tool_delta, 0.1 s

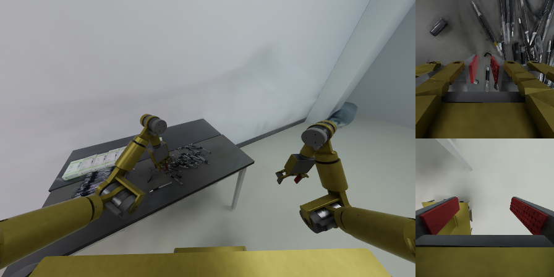R 420 582 362, 1 100 1, 100 -1 2, 83. L -279 593 462, -2 100 -1, 57 1 82, 23. Base. Camera 637, -1 60 80, 100 2 0

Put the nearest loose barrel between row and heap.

R500500500 L469509506499499502503 B500500499
